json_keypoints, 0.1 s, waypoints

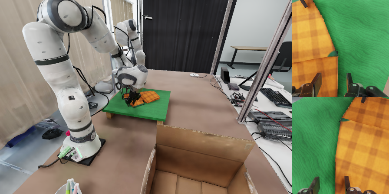R 131 -153 123, -35 23 -91, 57 82 -1, 44. L 16 -21 142, 14 -28 -95, -90 -43 0, 44. Camera 456 -922 649, -22 84 -49, 97 25 0
{"right": {"points": [173.4, -181.3, 231.5, 112.8, -179.5, 123.1, 149.2, -126.8, 122.6]}, "left": {"points": [0.0, 12.4, 255.8, -12.7, -35.1, 141.7, 45.6, -7.5, 141.9]}}

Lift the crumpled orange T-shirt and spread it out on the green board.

{"right": {"points": [177.1, -175.1, 216.4, 118.2, -173.2, 107.0, 155.0, -120.6, 107.0]}, "left": {"points": [0.3, 11.7, 256.4, -12.2, -36.0, 142.4, 46.0, -8.5, 142.6]}}
